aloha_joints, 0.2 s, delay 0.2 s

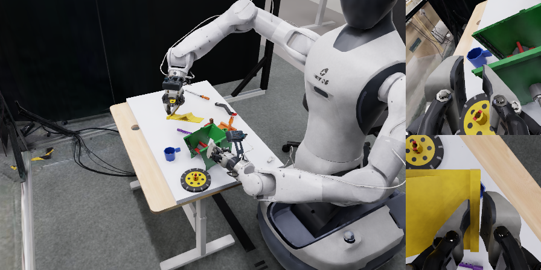R joints 34 -40 -71 -71 1 -46 1, 555 -340 211, 45 59 -67, 81 -59 2, 9. L joints 53 -76 -30 -67 83 -22 26, 472 -119 170, 26 -97 -2, -88 -23 -41, 15. Camera 880 695 971, -32 -71 -63, -91 41 0
[0.933, -1.321, -0.518, -1.172, 1.453, -0.390, 0.448, 0.12, 0.599, -0.694, -1.237, -1.234, 0.023, -0.800, 0.013, 0.07]

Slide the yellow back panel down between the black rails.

[0.933, -1.321, -0.518, -1.172, 1.453, -0.390, 0.448, 0.11, 0.565, -0.624, -1.111, -1.313, -0.349, -0.721, -0.277, 0.00]
